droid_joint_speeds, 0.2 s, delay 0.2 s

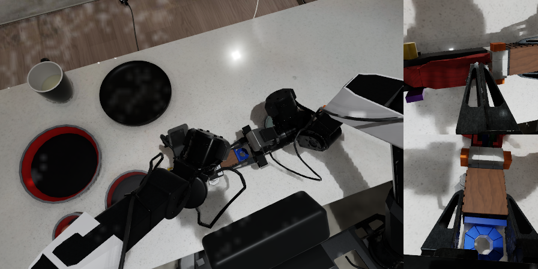R joints 19 115 -39 -42 59 -49, 304 -77 51, 3 94 -33, 100 -3 -1, 36. L joints -55 115 -87 28 24 -42, 311 3 95, 34 -22 -91, -10 -97 20, 0. Camera 186 51 718, 29 -13 -95, -41 -91 0

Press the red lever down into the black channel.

[0.01, -0.01, -0.05, 0.05, 0.00, 0.00, 1.00, 0.00, 0.01, 0.05, -0.06, 0.00, 0.00, 1.00]
